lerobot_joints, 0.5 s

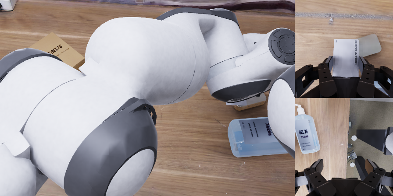R joints 1 -40 0 -154 0 112 44, 327 -246 310, -3 0 -100, -100 -2 3, 85. L joints -31 39 -10 -94 38 143 -115, 601 -188 114, 38 6 -92, 7 -100 -4, 50. Camera 21 -5 889, 57 5 -82, 9 -100 0
{"right_j1.pos": 0.7, "right_j2.pos": -39.7, "right_j3.pos": -0.1, "right_j4.pos": -153.5, "right_j5.pos": -0.1, "right_j6.pos": 112.2, "right_j7.pos": 44.4, "right_grip.pos": 100, "left_j1.pos": -30.5, "left_j2.pos": 39.3, "left_j3.pos": -9.6, "left_j4.pos": -94.2, "left_j5.pos": 38.3, "left_j6.pos": 143.0, "left_j7.pos": -114.8, "left_grip.pos": 59}

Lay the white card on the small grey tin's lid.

{"right_j1.pos": 0.7, "right_j2.pos": -39.7, "right_j3.pos": -0.1, "right_j4.pos": -153.5, "right_j5.pos": -0.1, "right_j6.pos": 112.2, "right_j7.pos": 44.4, "right_grip.pos": 100, "left_j1.pos": -31.2, "left_j2.pos": 41.8, "left_j3.pos": -9.5, "left_j4.pos": -89.4, "left_j5.pos": 38.1, "left_j6.pos": 140.9, "left_j7.pos": -114.4, "left_grip.pos": 12}
